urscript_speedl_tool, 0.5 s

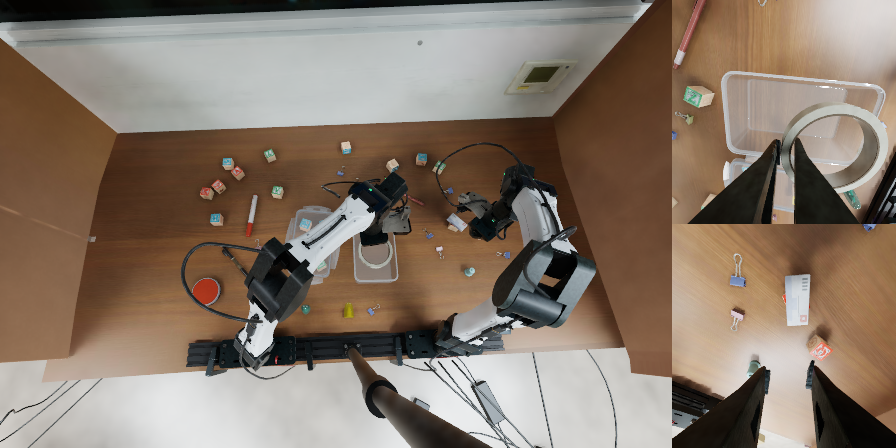R 407 812 294, -1 100 -1, 77 1 63, 36. L 104 795 273, 15 99 4, 12 2 -99, 12. Camera 918, 0 93 36, 100 0 0

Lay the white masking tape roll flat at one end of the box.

speedl(in_tool([0.013, -0.026, -0.010, 0.02, 0.00, -0.30]), a=5) # right
rq_move(162) # right
speedl(in_tool([-0.016, 0.006, 0.106, -0.01, -0.01, 0.02]), a=5) # left
rq_move(255) # left
